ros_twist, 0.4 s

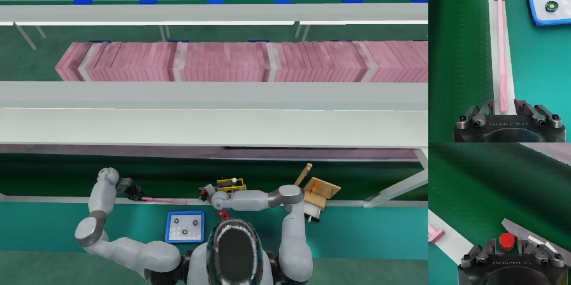R 469 143 24, 48 37 -80, 62 -79 0, 34. L 416 510 45, -2 -41 -91, -100 5 0, 33. Camera -81 37 1383, 57 3 -82, 2 -100 -2

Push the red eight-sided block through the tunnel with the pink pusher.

right_twist: {linear: {x: 0.000, y: 0.000, z: 0.000}, angular: {x: 0.00, y: 0.00, z: 0.00}}
right_gripper: {position: 0.034}
left_twist: {linear: {x: 0.000, y: -0.007, z: -0.020}, angular: {x: -0.01, y: -0.01, z: 0.01}}
left_gripper: {position: 0.034}
